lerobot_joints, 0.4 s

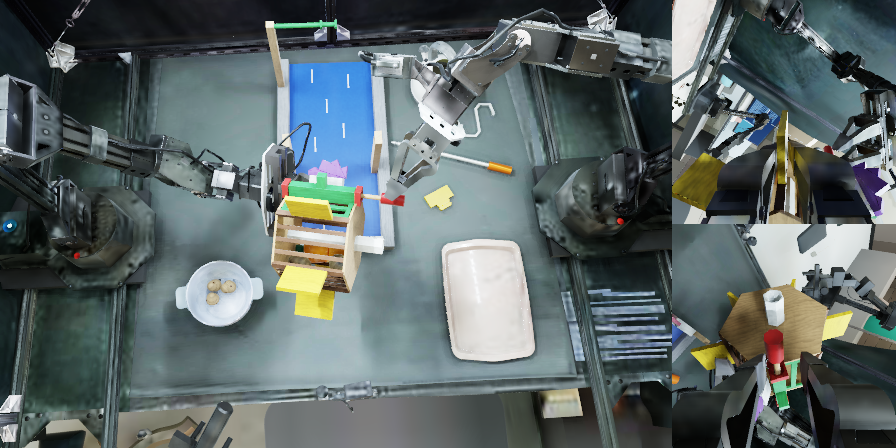R joints -10 -14 7 43 62 17, -69 -56 357, -51 62 -60, -56 29 77, 24. L joints 6 2 53 25 -65 -139, -43 23 233, -28 -96 10, 58 -8 81, 6. Camera -316 27 970, 32 -1 -95, -6 -100 -1
{"right_j1.pos": -10.3, "right_j2.pos": -13.8, "right_j3.pos": 7.4, "right_j4.pos": 43.2, "right_j5.pos": 62.2, "right_j6.pos": 17.4, "right_grip.pos": 37, "left_j1.pos": 6.4, "left_j2.pos": 1.9, "left_j3.pos": 52.6, "left_j4.pos": 24.6, "left_j5.pos": -64.7, "left_j6.pos": -138.6, "left_grip.pos": 10}

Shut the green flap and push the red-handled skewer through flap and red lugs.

{"right_j1.pos": -9.9, "right_j2.pos": -13.8, "right_j3.pos": 8.2, "right_j4.pos": 42.6, "right_j5.pos": 62.1, "right_j6.pos": 17.9, "right_grip.pos": 2, "left_j1.pos": 6.3, "left_j2.pos": 1.9, "left_j3.pos": 52.6, "left_j4.pos": 24.7, "left_j5.pos": -64.8, "left_j6.pos": -138.6, "left_grip.pos": 0}
